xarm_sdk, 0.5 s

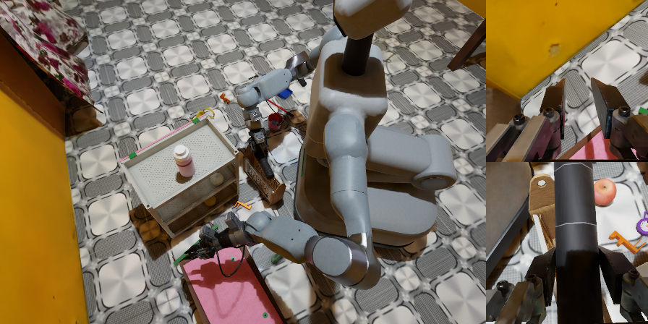R 234 50 261, -34 55 -76, 87 49 -4, 38. L 443 545 353, 82 39 -41, 17 -86 -49, 23. Camera 208 707 1366, 9 -49 -87, -98 -18 0
right.set_servo_cartesian([233.9, 49.9, 261.4, -177.0, -40.6, 117.2])
right.set_gripper_position(315)
left.set_servo_cartesian([442.7, 545.0, 352.9, -129.9, -50.6, -31.6])
left.set_gripper_position(193)

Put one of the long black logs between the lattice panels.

right.set_servo_cartesian([221.6, 46.1, 195.3, -180.3, -29.7, 134.1])
right.set_gripper_position(0)
left.set_servo_cartesian([442.8, 544.9, 353.0, -129.7, -50.6, -31.6])
left.set_gripper_position(205)
